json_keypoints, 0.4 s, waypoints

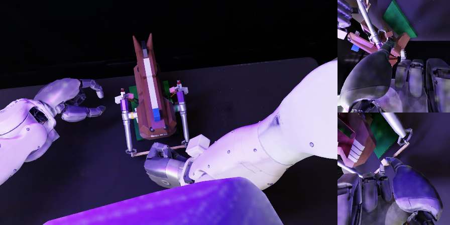R 401 8 68, 81 7 -58, 6 -100 -4, 13, tips -45 -81 192, -43 -105 197, -27 -77 97, -7 -80 92, 12 -87 82. L 529 145 145, 7 -63 -77, 99 10 0, 26, tips -47 74 189, -45 113 194, -27 81 96, -7 82 90, 12 88 79. Camera 173 13 798, 42 -6 -91, -13 -99 0
{"right": {"points": [303.1, -1.3, 136.9, 399.8, 24.1, 68.4, 401.8, -9.0, 67.1], "thumb": [-44.6, -81.1, 191.7], "index": [-43.0, -105.3, 196.6], "middle": [-27.4, -77.1, 97.1], "ring": [-7.3, -79.7, 92.2], "little": [11.9, -86.8, 81.8]}, "left": {"points": [521.1, 221.4, 237.7, 552.3, 147.8, 145.3, 506.5, 143.1, 145.1], "thumb": [-46.6, 74.0, 188.7], "index": [-44.7, 113.1, 194.0], "middle": [-26.7, 80.8, 96.2], "ring": [-7.1, 82.0, 89.5], "little": [12.1, 88.2, 79.0]}}

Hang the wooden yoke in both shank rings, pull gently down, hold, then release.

{"right": {"points": [302.4, -2.3, 134.2, 399.3, 16.4, 65.2, 400.5, -3.5, 64.3], "thumb": [-44.7, -81.0, 191.8]}, "left": {"points": [521.5, 221.6, 237.6, 553.4, 148.0, 145.2, 505.5, 143.1, 145.0], "thumb": [-46.4, 74.8, 188.5], "index": [-44.6, 112.8, 194.0], "middle": [-26.6, 80.8, 96.3]}}
